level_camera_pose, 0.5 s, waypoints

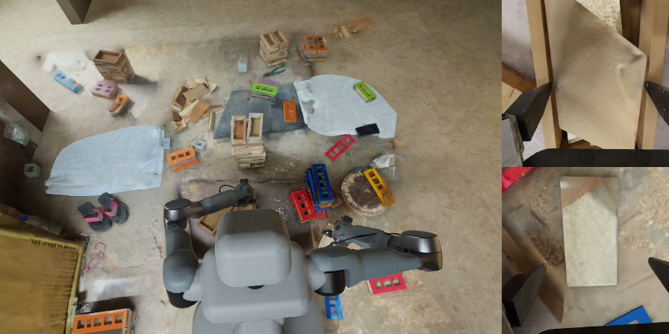R 419 1489 375, 8 98 16, 88 1 -48, 101. L -63 1498 580, -1 98 17, 100 1 0, 91. Camera 1587, -2 87 49, 100 2 0
R605872344508598516588501452101 L484875395499598517600501500091

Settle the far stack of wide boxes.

L484860395499598518600501499087
